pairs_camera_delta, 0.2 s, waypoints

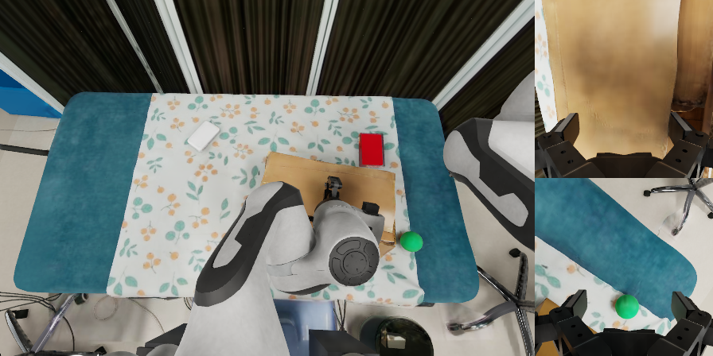R 489 19 642, 22 50 84, 54 65 -53, 85. L 148 62 680, 10 -15 98, -16 97 17, 85. Camera 848, 0 -36 -93

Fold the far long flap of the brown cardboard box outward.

R: position x=+0 y=+0 z=+0 rotation rx=-0.1 ry=-0.3 rz=+0.5 | L: position x=+3 y=-6 z=-13 rotation rx=-0.1 ry=+0.1 rz=+0.2
